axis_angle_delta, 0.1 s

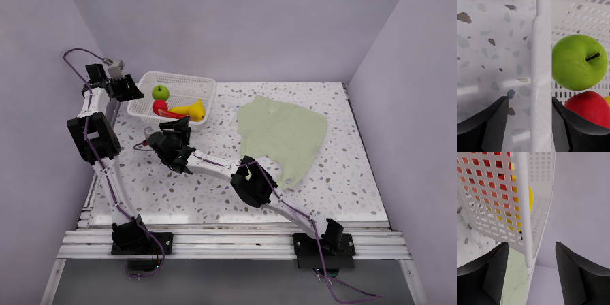R 431 183 114, 97 2 -22, 22 -6 97, 53. L 616 426 82, 75 -31 -58, -13 -93 33, 45. Camera -119 13 850, 50 0 -87, 0 -100 0

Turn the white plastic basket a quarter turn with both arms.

right position: 1.1 -0.3 -0.6; rotation: -0.54 0.70 0.46 2.1; gripper: 5.2
left position: 0.2 -0.7 1.6; rotation: 0.47 -0.88 -0.05 2.2; gripper: 4.4
